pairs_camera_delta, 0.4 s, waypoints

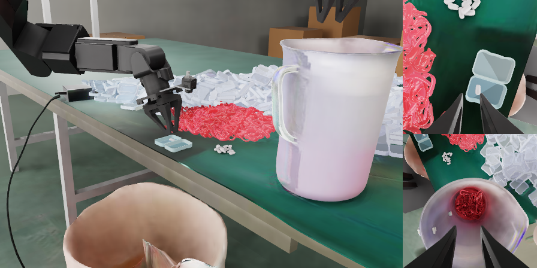R 213 -197 677, -9 83 54, 94 -10 32, 32. L -72 -12 968, 30 95 12, -53 27 -80, 23. Camera 337, 1 -94 -33

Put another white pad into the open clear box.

R: position x=+0 y=+0 z=+0 grip=+1 | L: position x=+43 y=-10 z=-34 rotation rx=-0.1 ry=-13.9 rz=-5.9 grip=+1
